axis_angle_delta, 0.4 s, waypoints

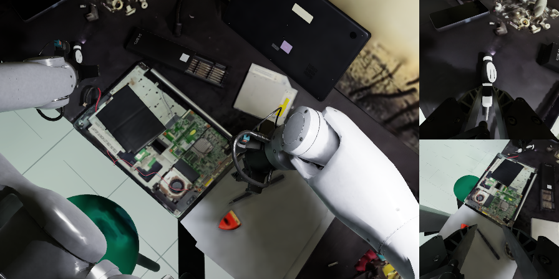R 327 149 157, -23 41 -88, 87 50 1, 45. L 272 615 11, 36 39 -85, 74 -67 1, 17. Camera 92 7 1102, 24 22 -95, 68 -74 0

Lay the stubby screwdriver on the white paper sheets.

right position: 0.0 0.0 0.0; rotation: 0.22 0.75 -0.63 0.1; gripper: 4.5
left position: 0.0 -0.3 2.9; rotation: 0.03 0.06 -1.00 3.2; gripper: 0.0
